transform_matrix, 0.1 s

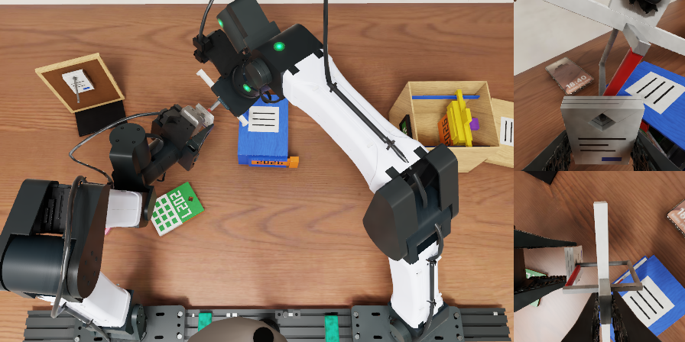R 397 74 195, 24 41 -88, 76 -64 -9, 8. L 378 131 121, 75 -60 -28, -65 -75 -14, 39. Camera 3 20 883, 34 0 -94, 0 -100 0
right matrix: 0.599 0.763 0.241 0.397 0.650 -0.640 0.410 0.074 0.467 -0.089 -0.880 0.195; gripper: 0.008
left matrix: 0.132 -0.646 0.752 0.378 -0.285 -0.751 -0.595 0.131 0.949 -0.136 -0.283 0.121; gripper: 0.039

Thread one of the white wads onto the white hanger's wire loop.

right matrix: 0.601 0.762 0.241 0.397 0.649 -0.641 0.409 0.074 0.466 -0.089 -0.880 0.195; gripper: 0.000
left matrix: 0.132 -0.645 0.753 0.384 -0.284 -0.752 -0.595 0.125 0.950 -0.135 -0.282 0.120; gripper: 0.000
